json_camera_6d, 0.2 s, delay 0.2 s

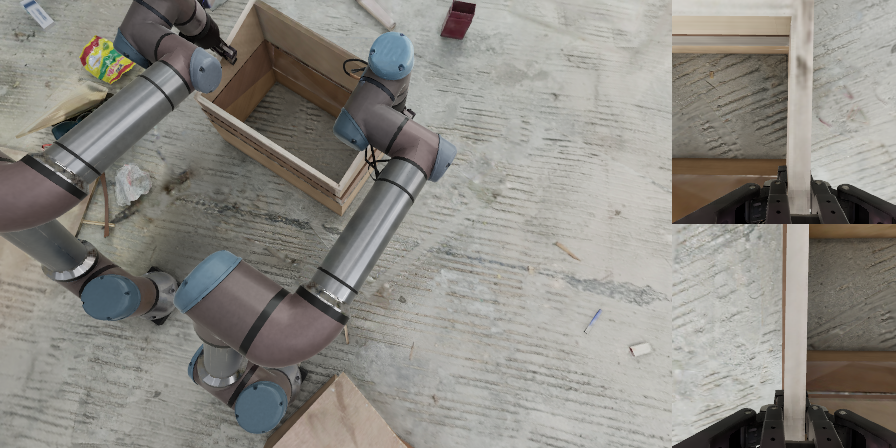R 144 -291 817, 17 -3 99, -82 -55 12, 18. L -310 -483 885, 15 -3 99, -83 -55 11, 18. Camera 1038, 0 -19 -98
{"right": {"position": [0.144, -0.291, 0.817], "rotation": [-0.541, 0.833, 0.113, -0.825, -0.552, 0.124], "gripper": 0.018}, "left": {"position": [-0.310, -0.483, 0.885], "rotation": [-0.538, 0.836, 0.110, -0.829, -0.548, 0.113], "gripper": 0.018}}

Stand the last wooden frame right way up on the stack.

{"right": {"position": [0.144, -0.289, 0.825], "rotation": [-0.539, 0.834, 0.120, -0.825, -0.551, 0.127], "gripper": 0.000}, "left": {"position": [-0.308, -0.481, 0.896], "rotation": [-0.538, 0.835, 0.114, -0.827, -0.549, 0.122], "gripper": 0.000}}
